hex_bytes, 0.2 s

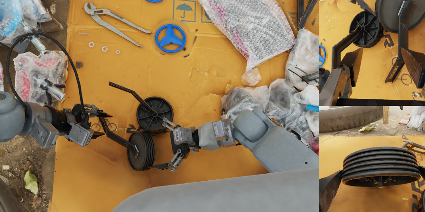R -39 1095 166, -94 31 -14, -14 2 99, 100. L -142 1025 220, 63 77 11, -41 45 -79, 51. Camera 1170, 0 97 26, 100 0 0

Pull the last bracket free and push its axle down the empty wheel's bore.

80080080080080080024580C8E782396280A8D27F3
